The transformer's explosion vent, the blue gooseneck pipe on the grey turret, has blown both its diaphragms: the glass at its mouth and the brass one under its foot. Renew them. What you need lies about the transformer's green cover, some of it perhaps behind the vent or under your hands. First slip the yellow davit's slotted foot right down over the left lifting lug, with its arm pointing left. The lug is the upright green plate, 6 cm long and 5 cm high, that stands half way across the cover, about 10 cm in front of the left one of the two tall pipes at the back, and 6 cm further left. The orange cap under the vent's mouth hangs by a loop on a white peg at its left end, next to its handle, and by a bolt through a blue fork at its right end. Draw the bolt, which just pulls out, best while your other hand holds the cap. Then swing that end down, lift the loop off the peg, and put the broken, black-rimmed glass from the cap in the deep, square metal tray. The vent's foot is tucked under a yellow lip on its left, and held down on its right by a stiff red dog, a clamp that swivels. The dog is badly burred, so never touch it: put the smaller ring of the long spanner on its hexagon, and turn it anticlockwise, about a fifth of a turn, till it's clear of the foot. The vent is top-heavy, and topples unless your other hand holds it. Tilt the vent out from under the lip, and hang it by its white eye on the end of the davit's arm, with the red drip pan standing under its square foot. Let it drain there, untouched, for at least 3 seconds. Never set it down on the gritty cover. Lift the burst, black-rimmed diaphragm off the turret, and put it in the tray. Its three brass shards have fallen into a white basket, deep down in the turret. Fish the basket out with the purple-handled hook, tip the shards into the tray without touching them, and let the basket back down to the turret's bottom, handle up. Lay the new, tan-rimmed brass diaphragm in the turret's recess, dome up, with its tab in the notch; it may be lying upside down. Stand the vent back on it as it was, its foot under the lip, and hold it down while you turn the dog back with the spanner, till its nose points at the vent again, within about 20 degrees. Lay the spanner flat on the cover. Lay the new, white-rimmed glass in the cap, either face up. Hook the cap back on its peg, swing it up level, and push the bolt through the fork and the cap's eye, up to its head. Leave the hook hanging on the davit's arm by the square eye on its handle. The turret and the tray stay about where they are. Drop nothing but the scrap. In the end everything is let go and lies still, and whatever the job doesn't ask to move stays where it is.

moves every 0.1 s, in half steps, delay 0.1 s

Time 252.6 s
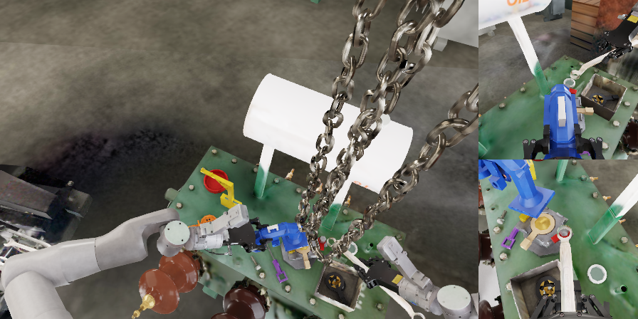C559 R583738310451569553574500567016e608679197 L523725325589541519521499402032e388691290

L532484504502508495490
L519496503502504495490
L510506504503502492490
L507512501501502493490
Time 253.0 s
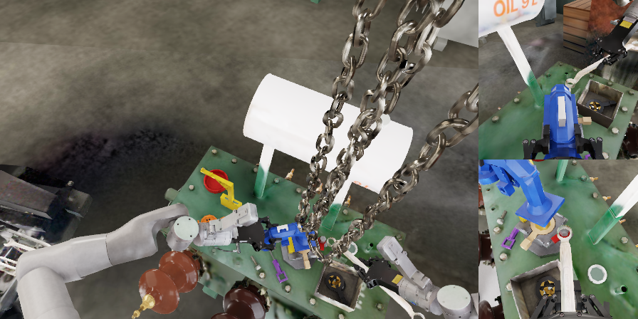C559 R583738310451569553574500567016e608679197 L529725325591538515516500401032e393693293

L504512500501502493490
L507506501501502493490
L505506502
L505504502502500495490
